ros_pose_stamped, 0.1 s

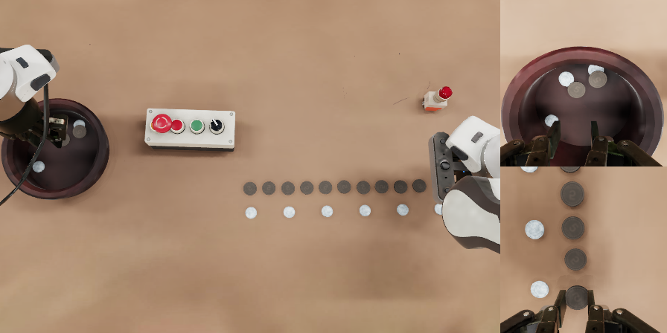R 402 -531 34, 0 0 -100, 100 3 0, 28. L 457 260 101, -15 0 -99, 1 -100 -1, 38. Camera 267 -113 892, 18 -2 -98, 2 -100 2
right_pose: {position: {x: 0.4023, y: -0.5314, z: 0.0345}, orientation: {x: 0.695, y: 0.719, z: -0.001, w: 0.001}}
right_gripper: {position: 0.0278}
left_pose: {position: {x: 0.4569, y: 0.2600, z: 0.1008}, orientation: {x: -0.997, y: -0.003, z: 0.073, w: 0.002}}
left_gripper: {position: 0.0379}

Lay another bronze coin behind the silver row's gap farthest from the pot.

right_pose: {position: {x: 0.3997, y: -0.5315, z: 0.0272}, orientation: {x: 0.695, y: 0.719, z: 0.000, w: 0.002}}
right_gripper: {position: 0.0002}
left_pose: {position: {x: 0.4681, y: 0.2637, z: 0.0670}, orientation: {x: -1.000, y: 0.006, z: 0.017, w: 0.002}}
left_gripper: {position: 0.0381}
